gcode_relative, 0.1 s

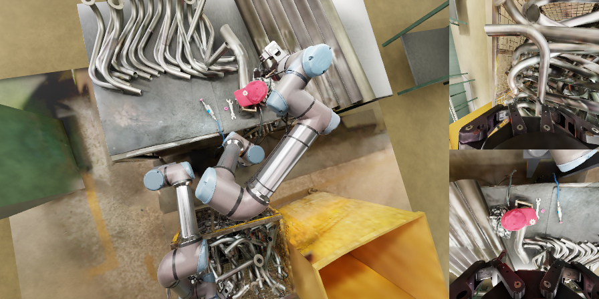R 374 -371 415, 48 -2 -87, 3 100 -1, 87. L -932 51 -48, -49 -38 -78, 81 13 -57, 47. Camera 37 -23 992, 5 -12 -99, -24 -97 11

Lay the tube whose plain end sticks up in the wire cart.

T2 G91 G1 X-0.5 Y25.6 Z9.7 A-0.3 B-0.5 C-2.0 S47.3
